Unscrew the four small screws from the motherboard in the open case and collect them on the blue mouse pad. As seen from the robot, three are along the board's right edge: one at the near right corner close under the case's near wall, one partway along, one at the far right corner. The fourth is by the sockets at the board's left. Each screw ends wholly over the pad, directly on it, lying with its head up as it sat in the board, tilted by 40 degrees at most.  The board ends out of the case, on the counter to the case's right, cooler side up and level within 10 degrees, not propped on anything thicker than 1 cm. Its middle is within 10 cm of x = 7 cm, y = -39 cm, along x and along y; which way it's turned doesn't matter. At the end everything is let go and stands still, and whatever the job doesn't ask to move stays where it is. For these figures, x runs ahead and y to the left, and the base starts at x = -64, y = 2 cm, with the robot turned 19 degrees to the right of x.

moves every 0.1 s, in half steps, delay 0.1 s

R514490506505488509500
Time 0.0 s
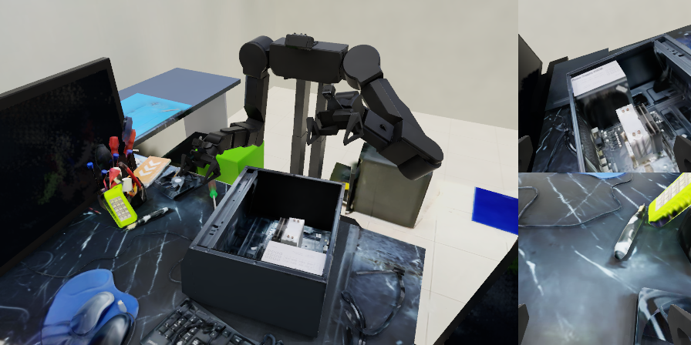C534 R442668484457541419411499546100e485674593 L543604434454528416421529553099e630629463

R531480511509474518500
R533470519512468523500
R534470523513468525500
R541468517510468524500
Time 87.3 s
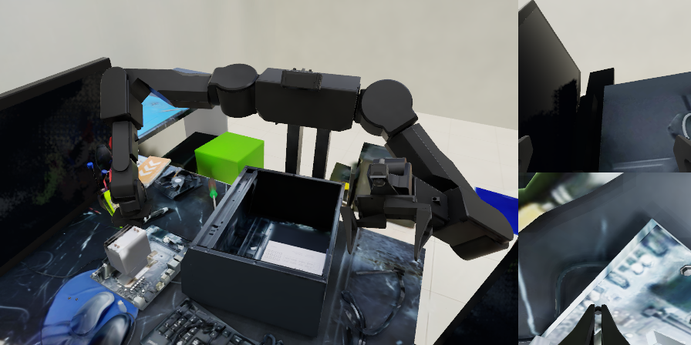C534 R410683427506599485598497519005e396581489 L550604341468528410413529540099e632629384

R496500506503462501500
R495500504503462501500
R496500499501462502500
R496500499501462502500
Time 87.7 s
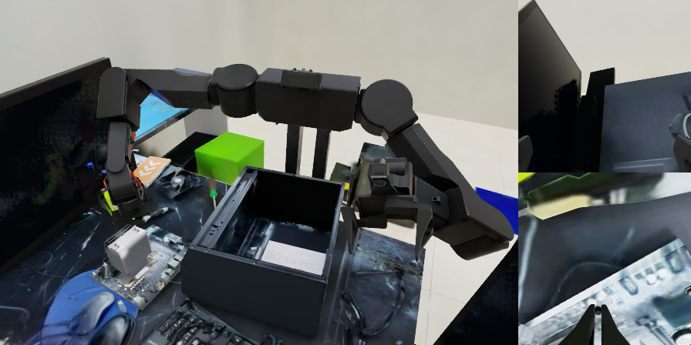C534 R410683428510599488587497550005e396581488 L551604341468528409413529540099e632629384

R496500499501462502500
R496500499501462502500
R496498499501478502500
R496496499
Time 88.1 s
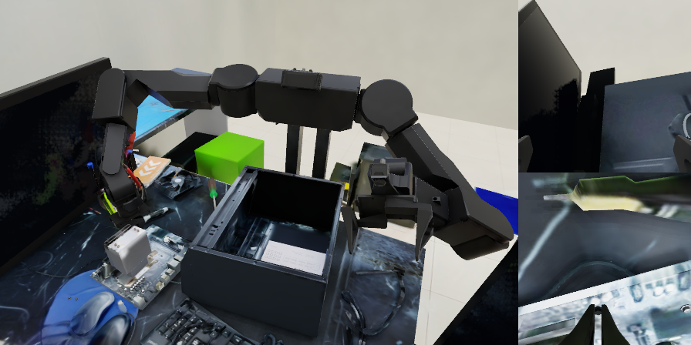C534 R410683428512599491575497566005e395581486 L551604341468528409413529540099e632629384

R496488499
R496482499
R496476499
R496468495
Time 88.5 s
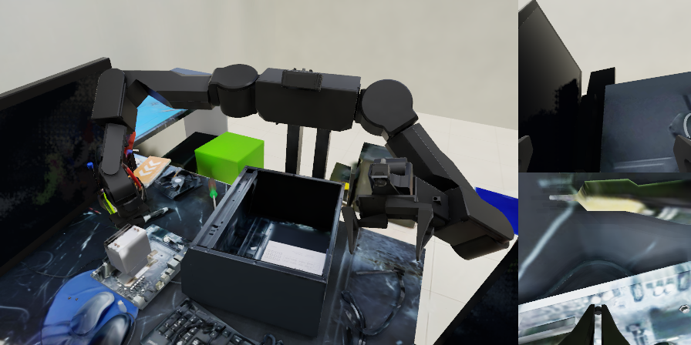C534 R410682428512599493574496567005e395581486 L551604341468528409413529539099e632629384

R494474496
R494480496494502500500
R497486497
R495486497
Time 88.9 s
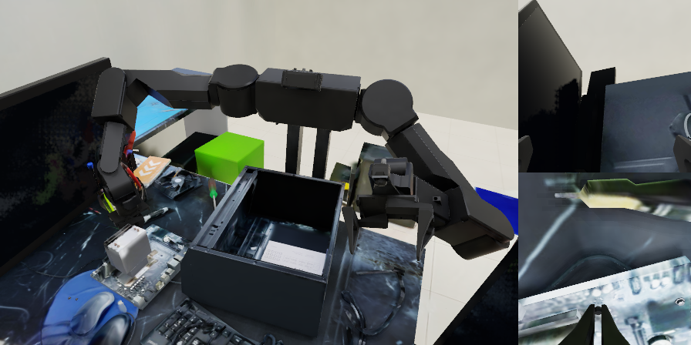C534 R410681428512599494574496567005e396580487 L551604341468528409413529539099e632629384

R495486497
R495486497
R497488497
R501494497
hold
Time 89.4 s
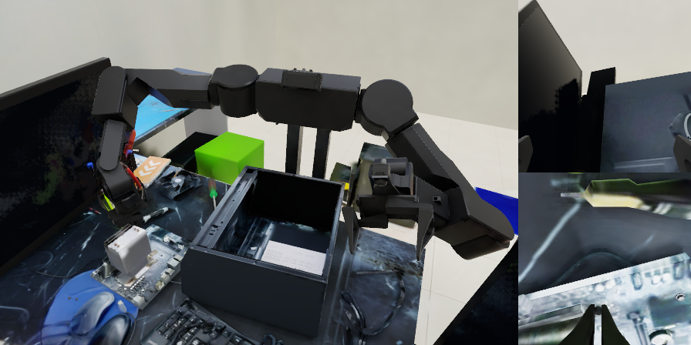C534 R410679428512599492575497567005e396580488 L551604341468528409413529539099e632629384

hold
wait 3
R490456501
R480412502
R458412469494512502500
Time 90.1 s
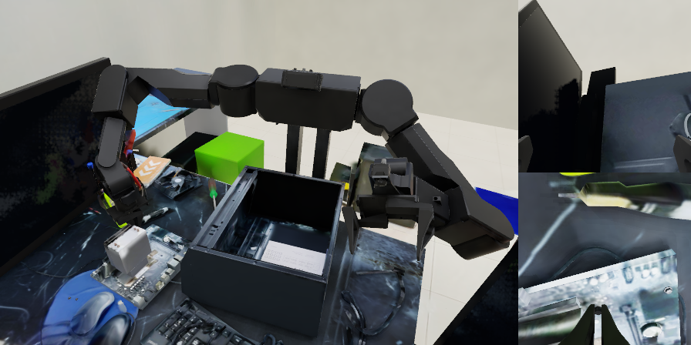C534 R408671429512599494574495567005e396579490 L551604341469528409413529539099e632629384

R452444448495520504500
R448482437499522504500
R452496423499520504500
R456506424501520504500
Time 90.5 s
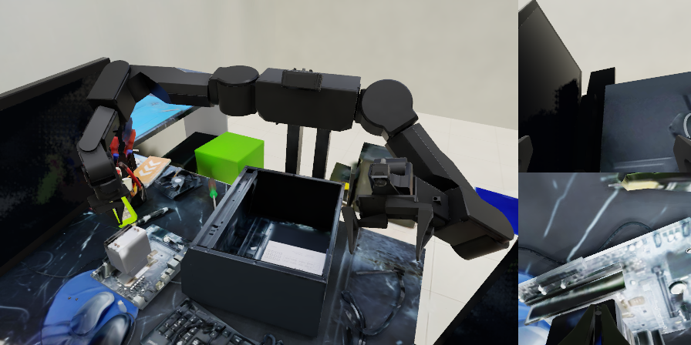C534 R398664418509599490585498553005e396577490 L551604341468528409413529540099e632629384

R470504449501512502500
R467504452501514504500
R462504441501520502500
R459506425501522504500
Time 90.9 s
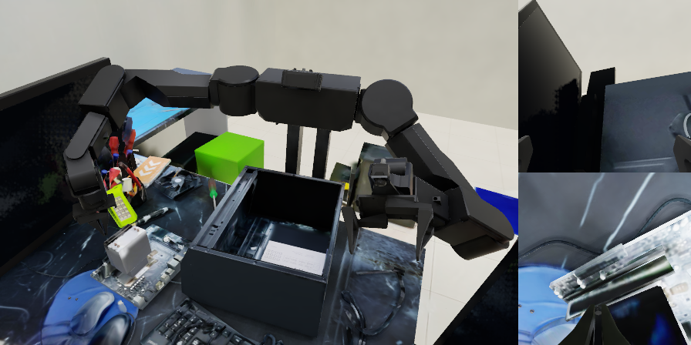C534 R393664411507599489590498544005e396578483 L551604341468528409413529540099e632629384

R472504448501512504500
R474506452501512502500e500518456
R466510442501520502500e501520447
R463518426501524502500
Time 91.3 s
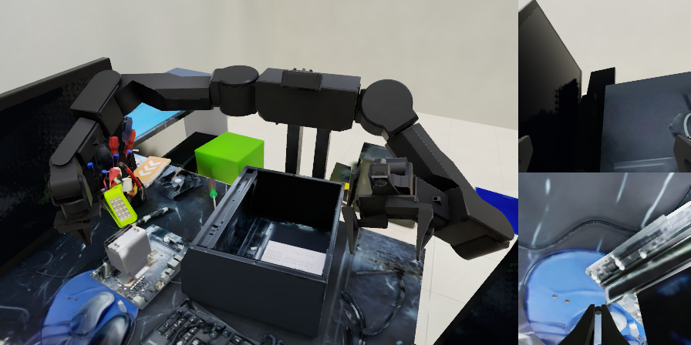C534 R385663398503599487595501530005e396580471 L551604341468528409413529540099e632629384

R476532428503510501500
R480546433
R484552438
R489558459
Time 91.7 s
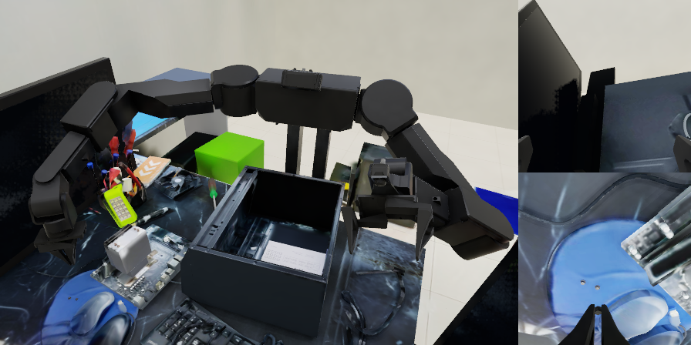C534 R381668387503599487596501528005e397584460 L551604341468528409413529540099e632629384

R494560481
R497560499
R500552500
R504542494
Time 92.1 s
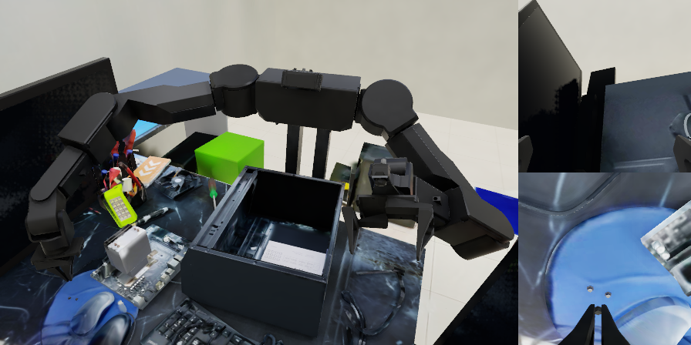C534 R380676384503599486597501526005e398588453 L551604341468528409413529539099e632629384

R506538494
R505532496
R506530500
R506530500
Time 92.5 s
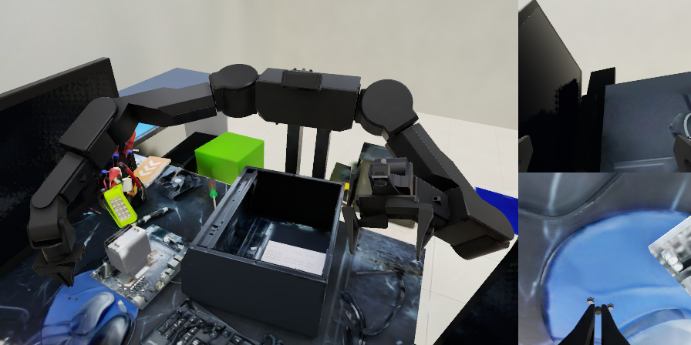C534 R380679383503599486597501526005e399590450 L551604341468528409413529539099e632629384

R508534499
R510530499
R510526497
R508522498
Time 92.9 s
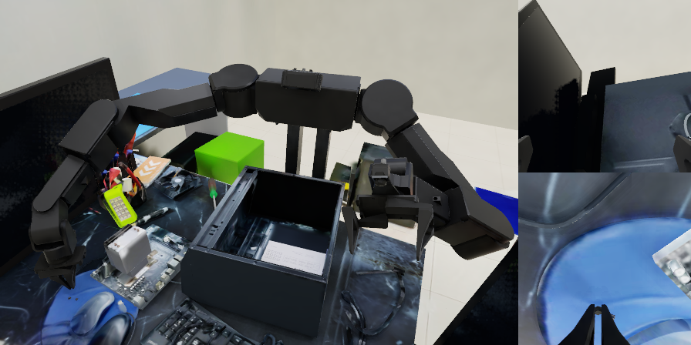C534 R380682383503599486597501526005e400591449 L551604341468528409413529539099e632629384

R508522499504498501514
R508520499504498501511
R508518499504498501507
R510518499
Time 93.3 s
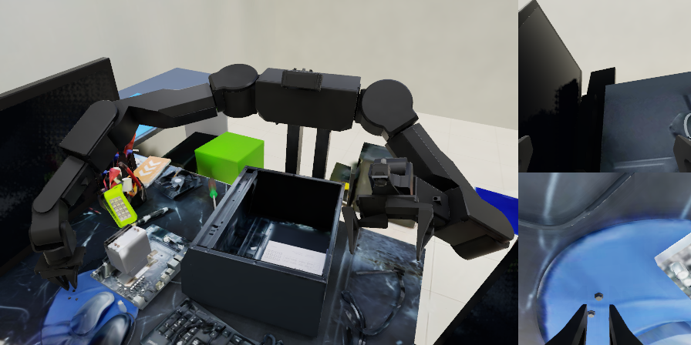C534 R380682383503599486597501526015e400591449 L551604341468528409413529539099e632629384

R510518499
R508514499
R502506499
hold
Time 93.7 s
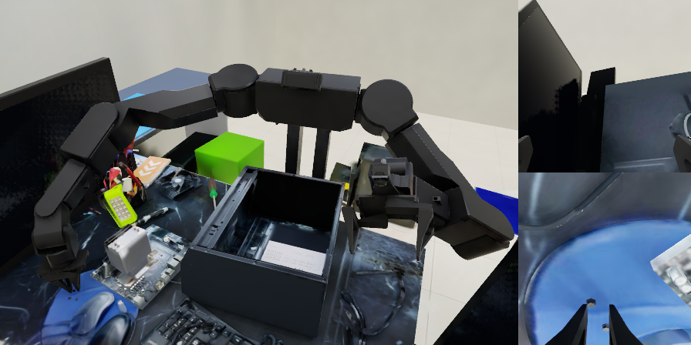C534 R381684383503599488596500527015e400592448 L551604341468528409413529539099e632629384

hold
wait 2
R502460506
R503420510
R509398533493500498500
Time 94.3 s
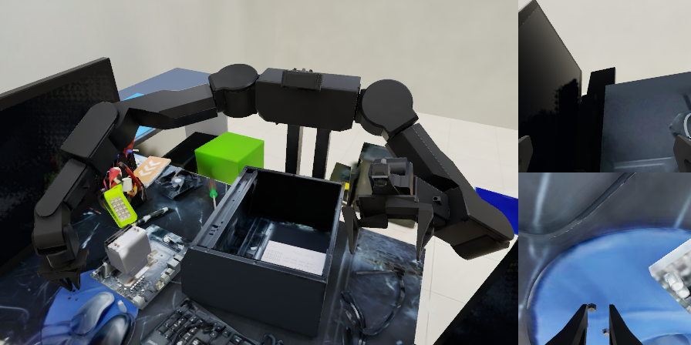C534 R382677385501600491596501528015e399589454 L551604341469528409413529539099e632629384

R504404564491502499500
R519438584497508497500
R532456574499514496500
R535470537496506495500
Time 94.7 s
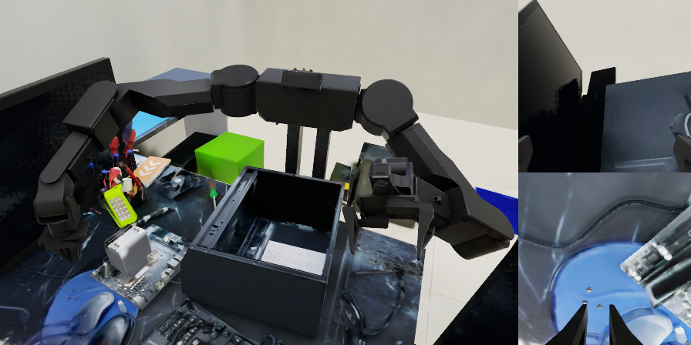C534 R382668398500600491598502520015e396582467 L551604341468528409413529539099e632629384

R534478527496514495500
R530482532499530496500
R539484548499532496500
R542488551499532496500
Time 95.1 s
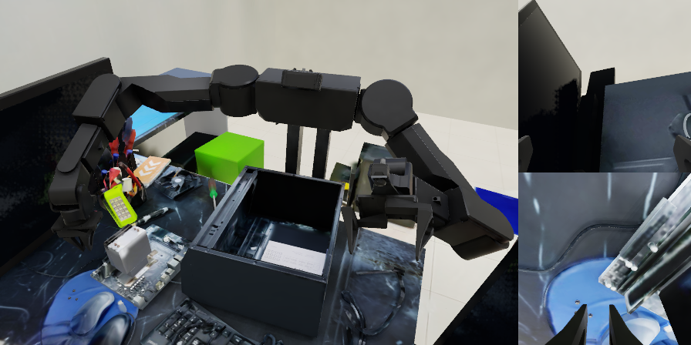C534 R388666405498600491600501498015e395581477 L551604341468528409413529540099e632629384

R550490549501530496500
R550494551503530495500
R549496551502532493500
R547496552501534496500
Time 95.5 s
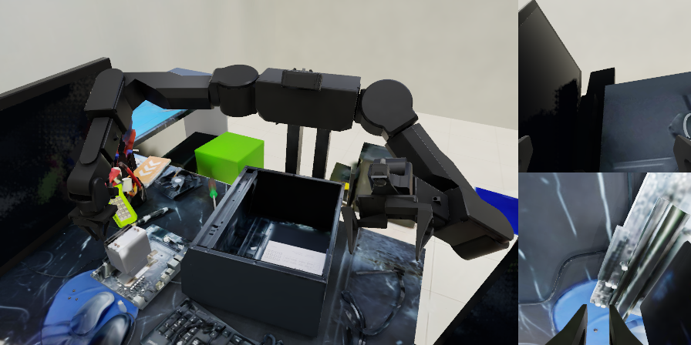C534 R395666413498600493597500476015e395580484 L551604341468528409413529540099e632629384

R545494553501532496500
R549494551501530496500
R544494551501532497500
R547494552503532495500
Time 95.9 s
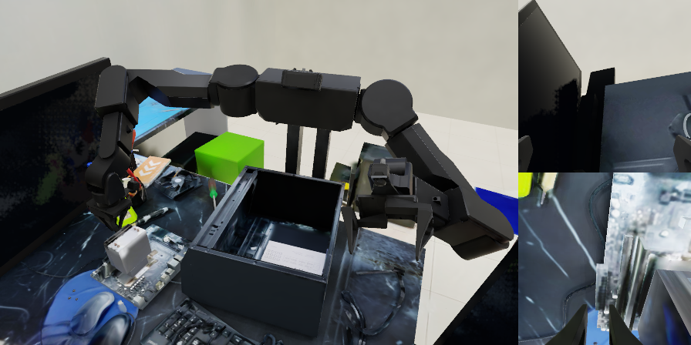C534 R401666422497600495587501451015e396579489 L551604341468528409413529540099e632629384

R546492550501532496500
R543492549501534496500
R544494551501534496500
R542494549501532497500
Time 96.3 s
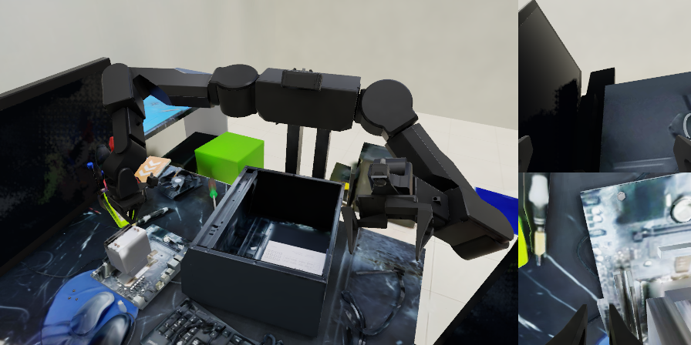C534 R409667430498600497571500430015e396579492 L551604341468528409413529540099e632629384

R539494548501532497500
R537496542501534497500
R534512533501526497500
R529526524500518500500
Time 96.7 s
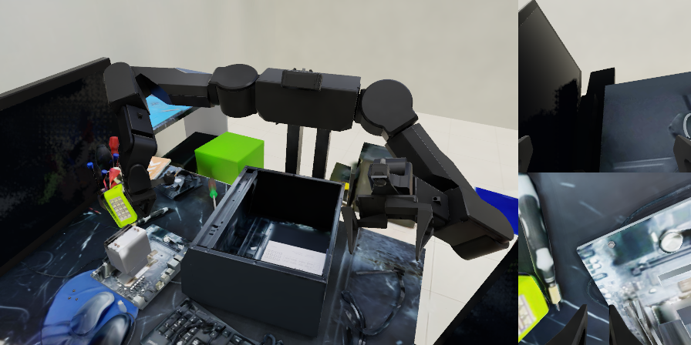C534 R416668438499600499553500415015e397579494 L551604341468528409413529540099e632629384

R520520517502510499500
R511520503
R511524488
R515530493
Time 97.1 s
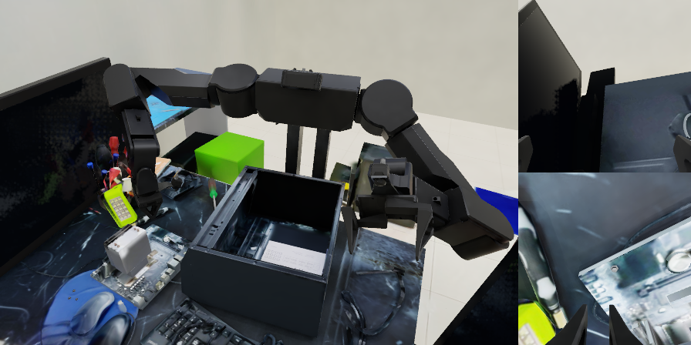C534 R419673440498600499550500413015e396580492 L551604341468528409413529540099e632629384

R509524495
R506520498e497516492
R506516500e499516496
R505514496
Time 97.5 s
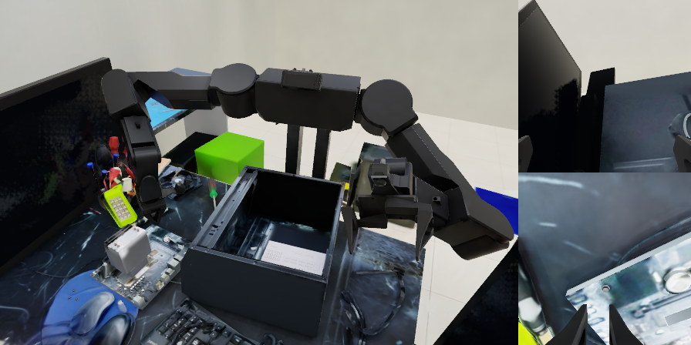C534 R421679440500600501550501413015e396583488 L551604341468528409413529540099e632629384

R503508489
R504510492
R504510494
R503506497
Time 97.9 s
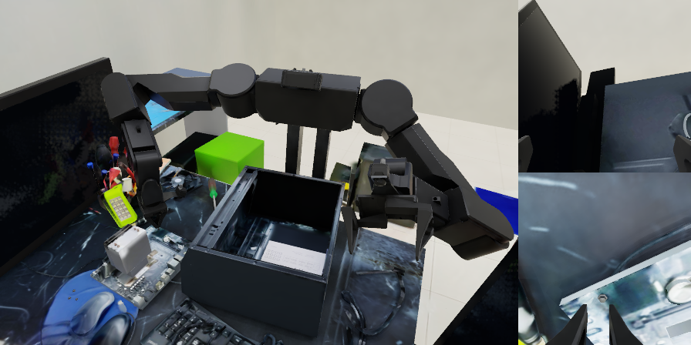C534 R421681439498600500550501413015e395585487 L551604341468528409413529540099e632629384

hold
hold
hold
R504498499
hold
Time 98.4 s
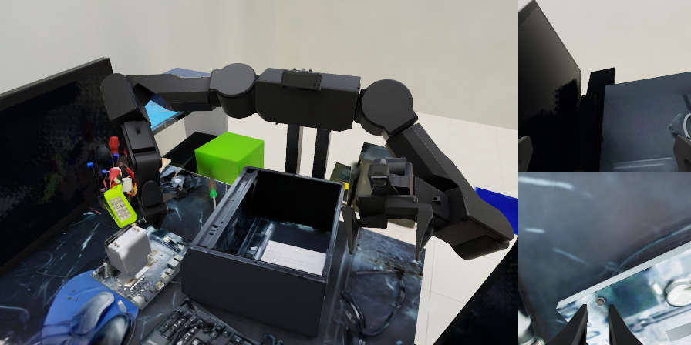C534 R421681439499600500550501413015e395585487 L551604341468528409413529540099e632629384

hold
hold
R502504499499502498500
R504510499
R500510500
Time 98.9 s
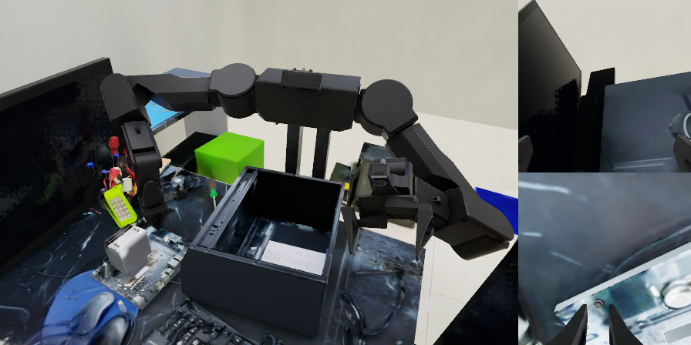C534 R422682438500600500549500413015e395585487 L551604341468528409413529540099e632629384

R502508499
R500506500
R499506503
R498506501
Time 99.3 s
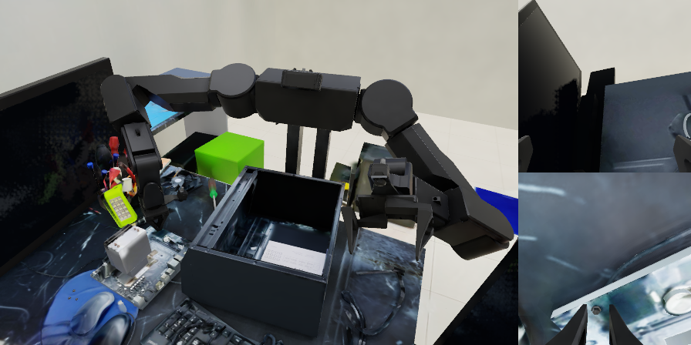C534 R422683438500600499549500413015e395586486 L551604341468528409413529540099e632629384

R498506501
R500506500
R498504501
R498504501
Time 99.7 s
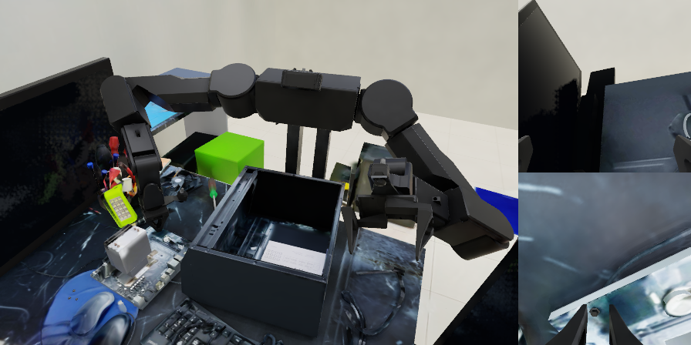C534 R422683438500600499549500413015e395586486 L551604341468528409413529540099e632629384

R498506501
R500500500
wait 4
R499500498
R499500498500500500495
R499500498500500500495
R499500498498500501493
R501500496498500501494
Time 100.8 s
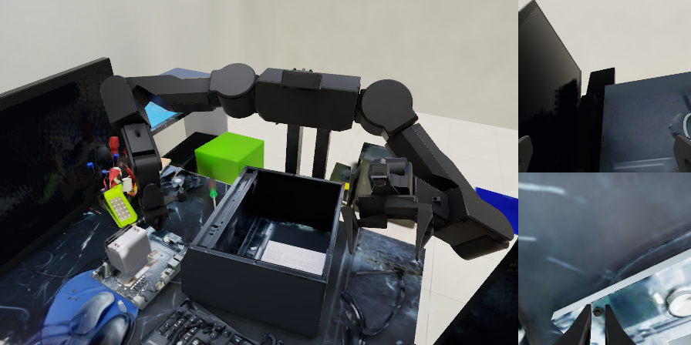C534 R422683438499600500549500413006e395586486 L551604341468528409413529540099e632629384

R501500497497500499495
hold
hold
R500500500500500500504
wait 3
R500498500500484500500
R500498500500468500500
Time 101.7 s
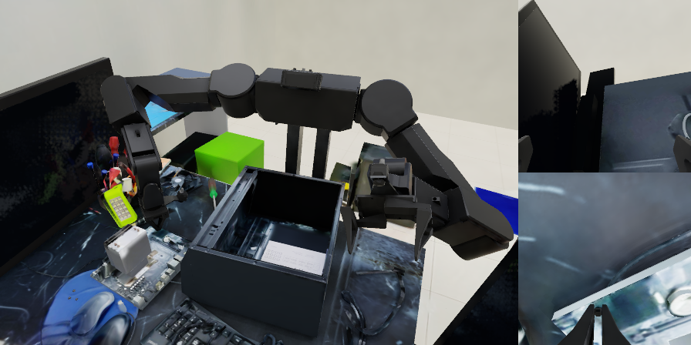C534 R422683438500600500552500415005e395586486 L550604341468528410413529540099e632629384

R503498503500444500500
R503498503500426500500
R504498505498422501500
R502498506498422501500
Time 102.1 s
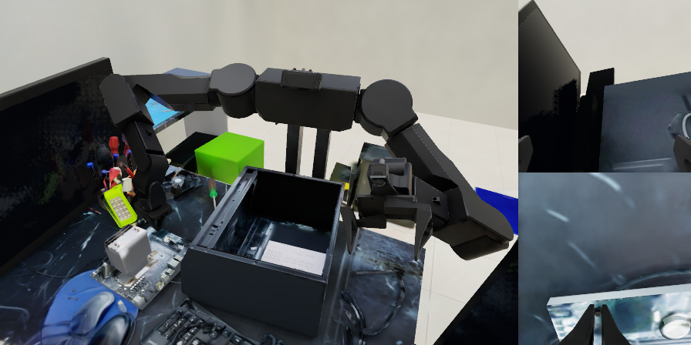C534 R422683438499600500587500451005e395585486 L550604341468528410413529540099e632629384

R502498506499424498500
R499498504502424499500
R497498505500424500500
R497498505500424500500
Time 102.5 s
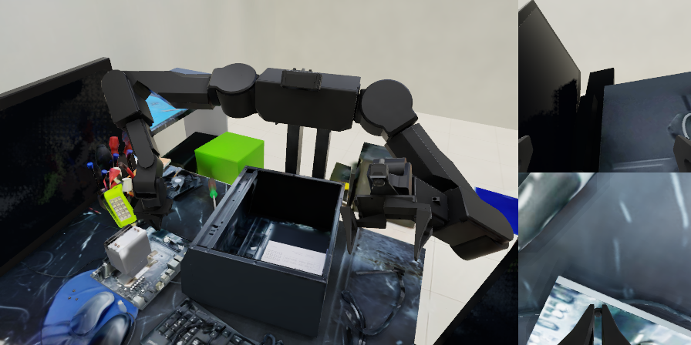C534 R422683438500600500600500509005e396583489 L550604341468528410413529540099e632629384

R495496504500458500500
R495496504500494500500
R497488503
R497480503
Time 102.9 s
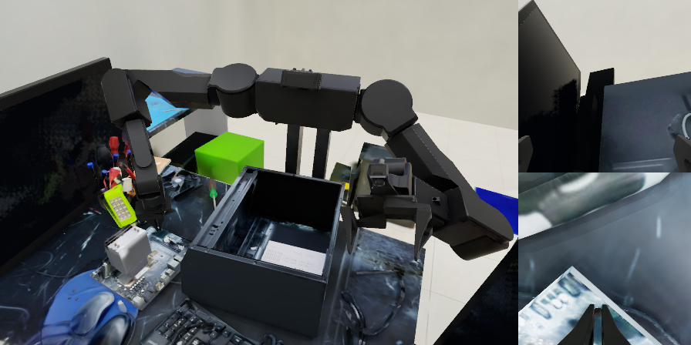C534 R422683438500600500596500528005e396582490 L550604341468528410413529540099e632629384

R496474501
R496468501
R496474501
R496484499
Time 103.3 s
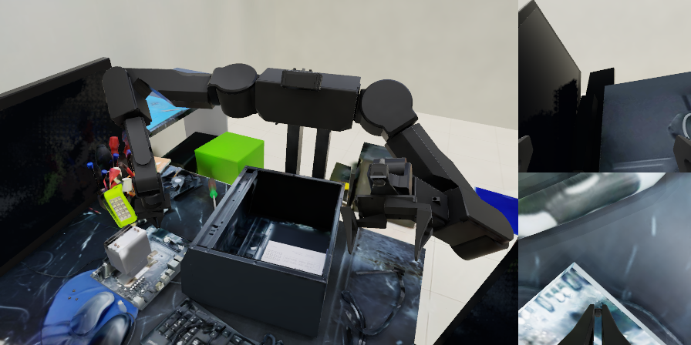C534 R422680438499600500596500529005e396582491 L550604341468528410413529540099e632629384

R499490503
R497490503
R497490503
R497490503
R498492501
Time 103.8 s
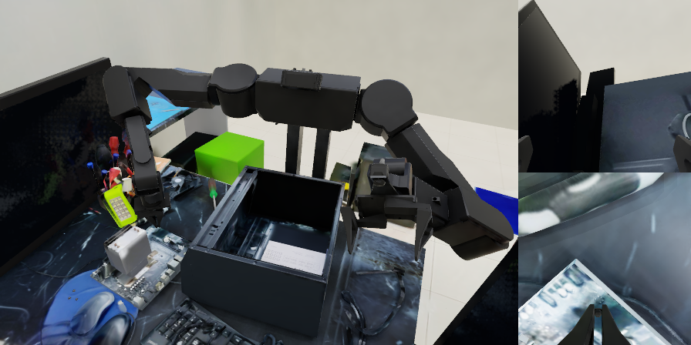C534 R422679438499600500596501528005e396581492 L550604341468528410413529540099e632629384

R500494500
hold
hold
hold
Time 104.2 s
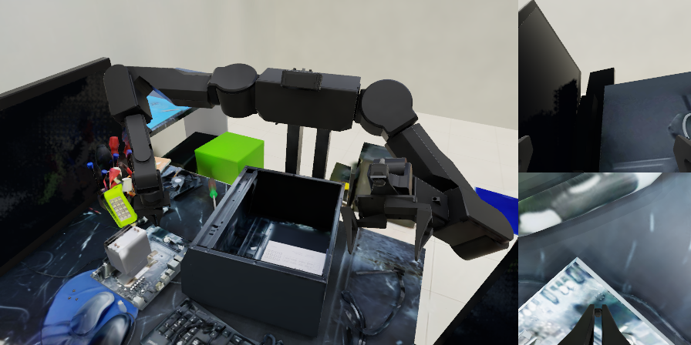C534 R422679438499600499596501528005e397580494 L550604341468528410413529540099e632629384

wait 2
R480464509
R459426516
R437420494495504504500
R437438474495504504500
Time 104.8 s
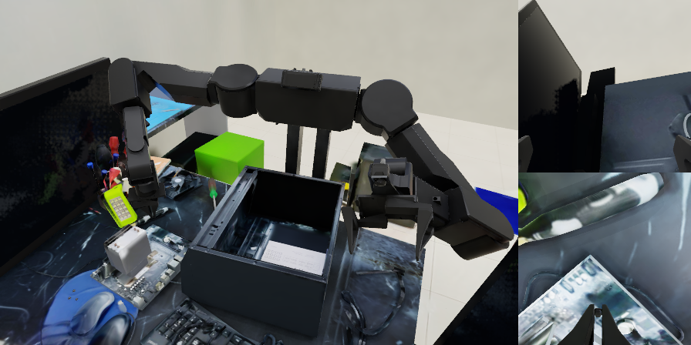C534 R417667441501600500596499529005e398577500 L551604341468528409413529540099e632629384

R441472450
R441492435497504503500
R451506434
R455506427498500501500
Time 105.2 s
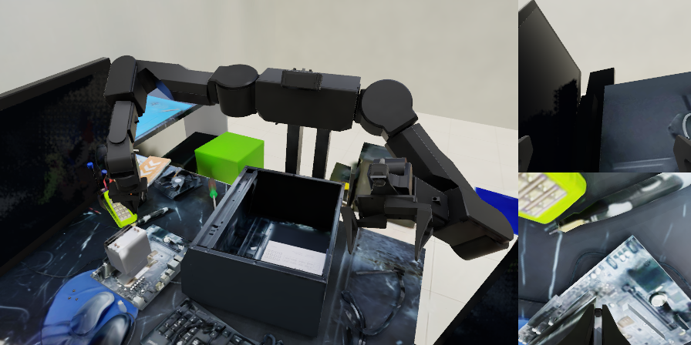C534 R407664432500600499596500528005e398577500 L551604341468528410413529540099e632629384

R453504427
R451506428496502501500
R452506425
R453506427
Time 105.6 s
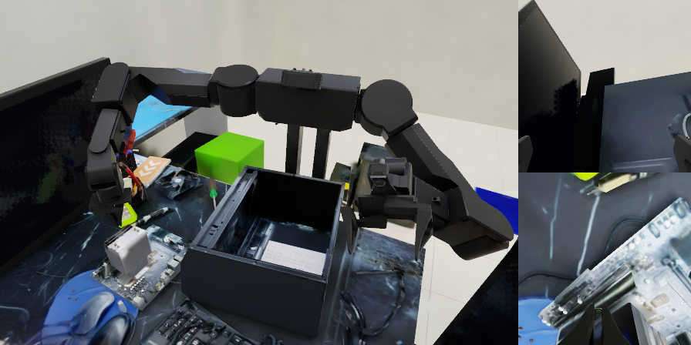C534 R399664420501600497596500527005e396579490 L551604341468528410413529540099e632629384

R453504427
R455504427
R453504427498502501500e498522435
R453504427e500524437
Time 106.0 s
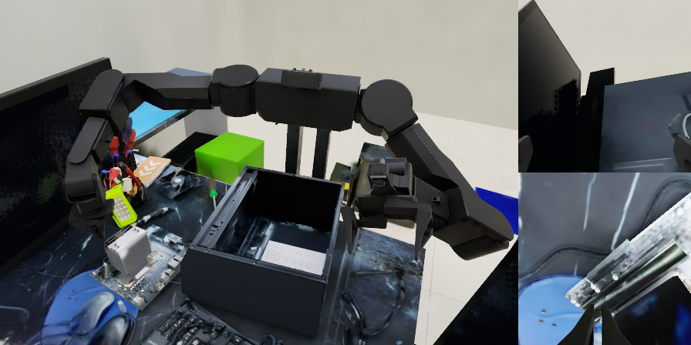C534 R391663407501600496596500528005e395581479 L551604341468528410413529540099e632629384

R462518428498504501500
R470526428
R481524437
R498534437
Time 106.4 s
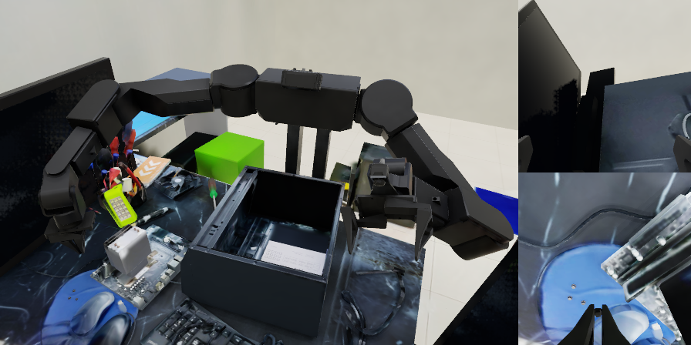C534 R384665393500600494596501527005e396585465 L551604341468528410413529540099e632629384

R514546441
R524552446
R520558466
R508558485
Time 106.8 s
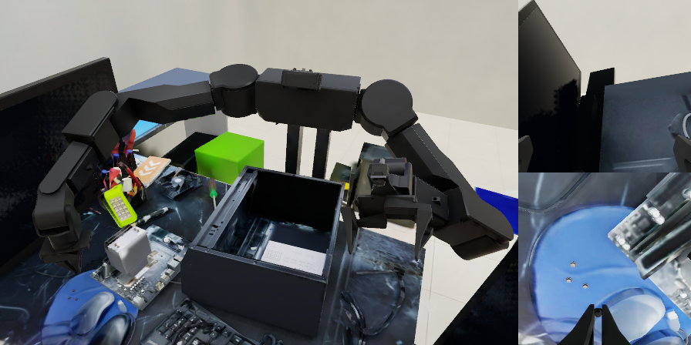C534 R388671384502600493596500527005e397588457 L551604341468528409413529540099e632629384

R500558500
R502552499
R507544496
R509538495
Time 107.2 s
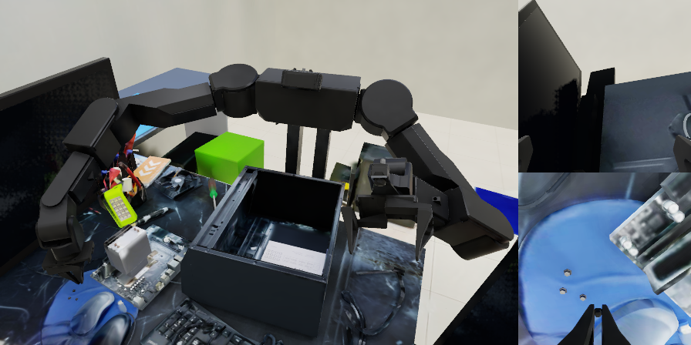C534 R387678383502600493597500525005e399591453 L551604341468528409413529540099e632629384

R508532497
R506532500
R506532500
R509534501
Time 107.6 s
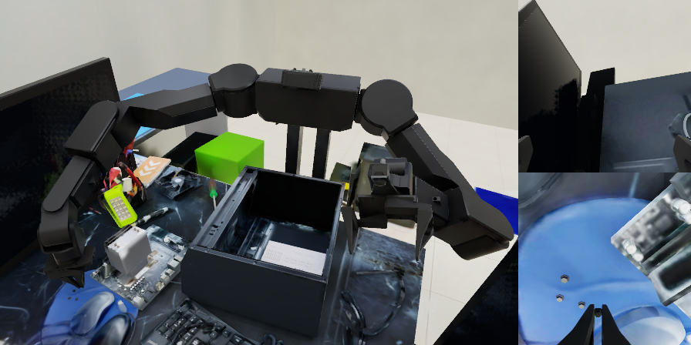C534 R387680383501600493597500525005e399593452 L551604341468528409413529540099e632629384

R511532501
R510528499
R508526499
R508522499503498501514
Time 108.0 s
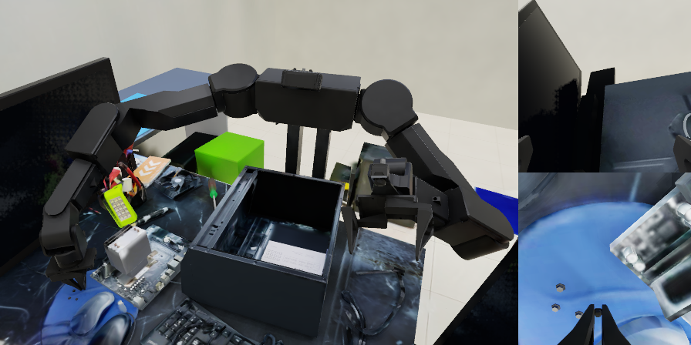C534 R387682383502600493597500525005e399593451 L551604341468528409413529540099e632629384

R509520501504498501510
R509518501504496501507
R508518499
R508518499
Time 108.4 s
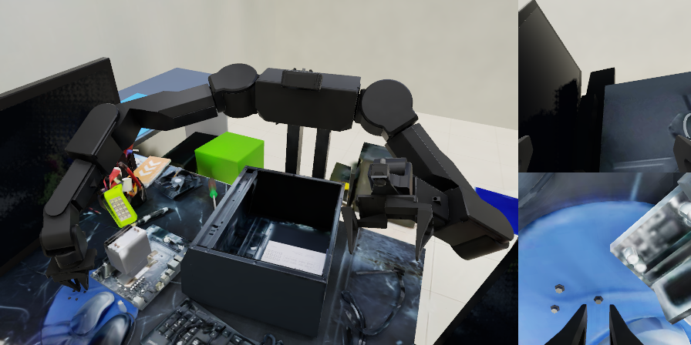C534 R387683383501600493597500526016e399594450 L551604341468528409413529540099e632629384

R508514499
R504508501
R498504501
hold
